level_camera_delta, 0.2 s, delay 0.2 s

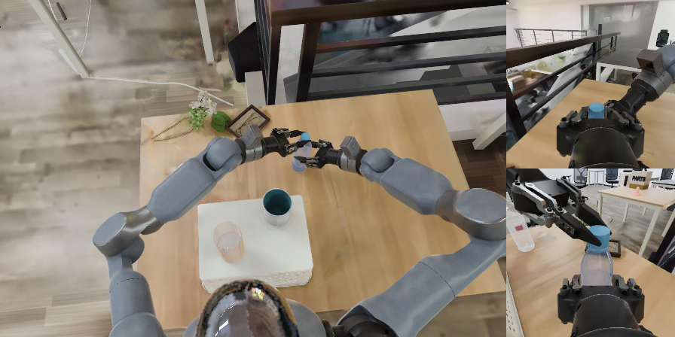R 143 1126 579, -68 58 45, 55 -1 83, 58. L 150 1024 575, 84 39 39, 42 0 -91, 31. Camera 1250, -2 91 41, 100 2 0

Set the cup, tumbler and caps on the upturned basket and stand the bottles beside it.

R497494493500534501460 L495487493500474499469
